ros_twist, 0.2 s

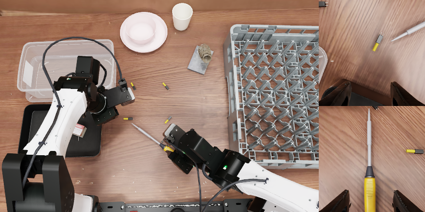R 190 -3 90, 39 49 -78, 78 -63 -1, 41. L 306 189 107, 10 -23 -97, -91 -41 1, 41. Camera 33 42 910, 34 0 -94, -2 -100 0

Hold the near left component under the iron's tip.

right_twist: {linear: {x: 0.001, y: -0.005, z: -0.002}, angular: {x: 0.02, y: 0.01, z: 0.00}}
right_gripper: {position: 0.042}
left_twist: {linear: {x: 0.000, y: 0.000, z: 0.000}, angular: {x: 0.00, y: 0.00, z: 0.00}}
left_gripper: {position: 0.042}
